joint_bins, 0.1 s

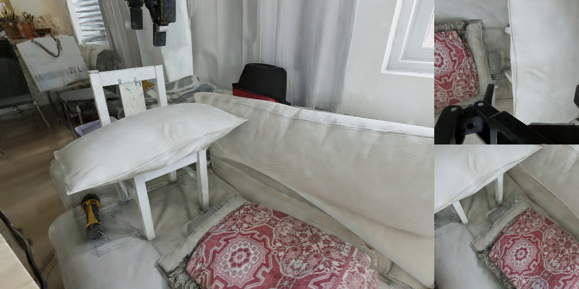R joints -1 -10 -11 -136 18 123 -8, 467 -34 646, 2 31 -95, 25 92 30, 88. Camera 149 -442 668, 69 57 -46, 60 -79 -8

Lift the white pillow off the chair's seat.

128 134 127 129 137 132 121 255
